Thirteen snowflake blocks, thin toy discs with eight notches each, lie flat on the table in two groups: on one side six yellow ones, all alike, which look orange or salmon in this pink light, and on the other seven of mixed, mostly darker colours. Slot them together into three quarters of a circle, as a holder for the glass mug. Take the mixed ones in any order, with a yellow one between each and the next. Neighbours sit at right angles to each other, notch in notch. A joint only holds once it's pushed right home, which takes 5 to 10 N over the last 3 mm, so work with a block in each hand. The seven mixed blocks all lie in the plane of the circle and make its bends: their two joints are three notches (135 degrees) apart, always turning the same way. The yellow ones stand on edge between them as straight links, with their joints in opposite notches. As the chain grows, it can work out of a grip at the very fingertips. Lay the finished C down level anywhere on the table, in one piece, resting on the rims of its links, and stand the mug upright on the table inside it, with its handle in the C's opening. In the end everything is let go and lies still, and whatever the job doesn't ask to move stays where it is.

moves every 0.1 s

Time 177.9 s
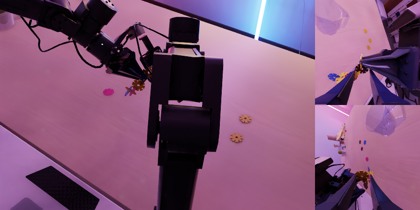C541 R491639439464559572550577461031 L487643435575564483536439429031

L499502499
hold
R500498501
R500498501
R500498501
R500498501
R500498502
R500498501
R500498501 L500500500500500500515
R500498501 L500501500500500500515
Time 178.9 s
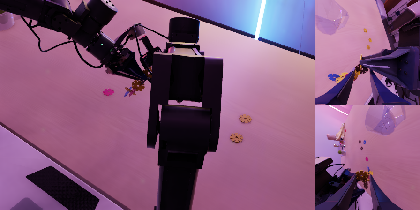C541 R490640438463560571550577461031 L487643435575564483535440428037

R500498501 L500501500500500500513
R504498503 L499501498
R504498503 L499501497
R503499503 L499501497
R503499503
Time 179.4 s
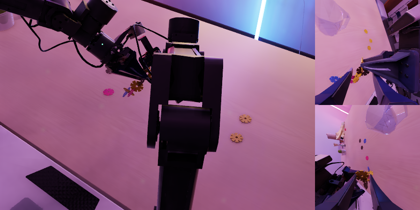C541 R490640438462560571550578461031 L487643436575564484536440428044

R503498503 L492494500
R503499502 L483489502
R503500502 L477493506499498506500
R503501501 L474502511498496512500
